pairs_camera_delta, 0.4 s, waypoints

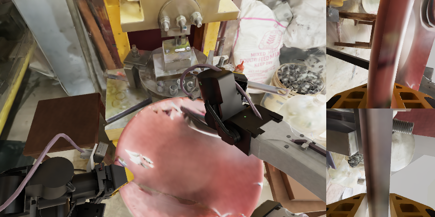R 204 -71 533, 47 -50 73, 2 -82 -58, 21. L -90 179 480, 84 4 55, 44 -64 -63, 15. Camera 1351, -4 -57 -82

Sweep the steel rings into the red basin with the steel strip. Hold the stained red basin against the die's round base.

R: position x=+5 y=+14 z=+11 rotation rx=-1.8 ry=+1.9 rz=-0.1 grip=-21 | L: position x=-1 y=+4 z=+8 rotation rx=-0.5 ry=-1.5 rz=+0.0 grip=-15
